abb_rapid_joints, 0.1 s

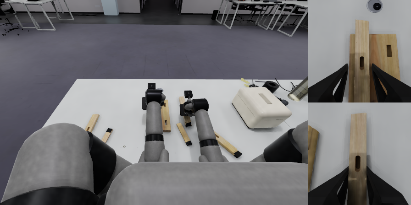R joints 9 -5 -6 -110 -11 68 -3, 562 -135 15, 57 3 -82, 5 -100 0, 34. L joints 15 -23 -14 -114 -34 75 -6, 561 71 67, 57 0 -82, 0 -100 0, 50. Torso joints 640. Base. Camera 63 61 613, 69 0 -72, 0 -100 0
T_ROB_R: MoveAbsJ [9.3,-5.4,-6.0,-109.6,-10.8,68.3,-2.7], vmax, fine, tool0;
T_ROB_R: g_MoveTo 33.9;
T_ROB_L: MoveAbsJ [14.7,-23.2,-14.4,-113.7,-33.6,75.2,-5.6], vmax, fine, tool0;
T_ROB_L: g_MoveTo 49.6;
Set_torso [639.8];
Set_base [0.0,0.0,0.0];

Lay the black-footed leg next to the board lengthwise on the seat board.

T_ROB_R: MoveAbsJ [9.3,-5.5,-5.9,-109.6,-10.8,68.2,-2.7], vmax, fine, tool0;
T_ROB_R: g_MoveTo 19.7;
T_ROB_L: MoveAbsJ [12.2,-20.0,-12.8,-116.8,-33.3,77.6,-9.2], vmax, fine, tool0;
T_ROB_L: g_MoveTo 51.3;
Set_base [-0.1,-0.1,0.0];
